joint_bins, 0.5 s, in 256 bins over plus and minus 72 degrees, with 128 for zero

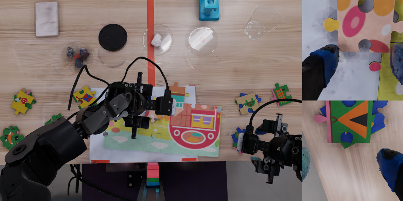R joints 5 74 -61 90 13 27 -13, 126 -273 40, 5 19 -98, 98 -20 1, 59. L joints -32 -18 69 68 -18 -42 47, 231 15 24, -3 -25 -97, -99 11 0, 44. Camera 160 3 848, 11 0 -99, -2 -100 0

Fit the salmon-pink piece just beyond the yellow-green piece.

128 128 128 128 128 128 128 158 126 134 129 119 128 129 127 109
